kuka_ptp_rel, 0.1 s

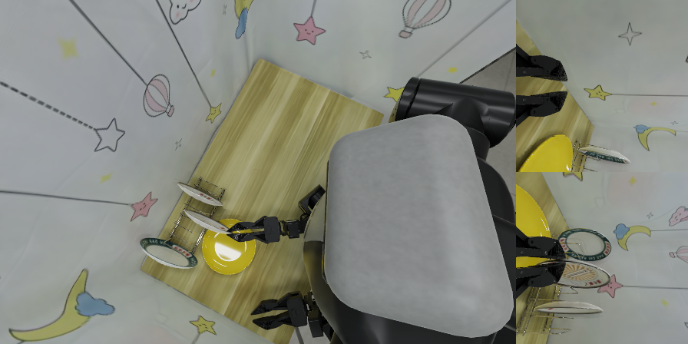R joints 13 -14 60 -90 10 -21 -33, 270 139 119, 86 50 -2, 50 -86 0, 5. L joints 59 19 -23 -95 -2 -56 70, 82 344 91, 75 63 -19, 64 -77 1, 17. Camera 216 43 862, 7 -17 -98, -91 -42 0

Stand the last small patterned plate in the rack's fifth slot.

R: PTP_REL {A1 -0.76, A2 0.24, A3 -0.71, A4 -0.77, A5 -1.64, A6 1.97, A7 1.21}
R: GRIP(0.0)
L: GRIP(18.3)
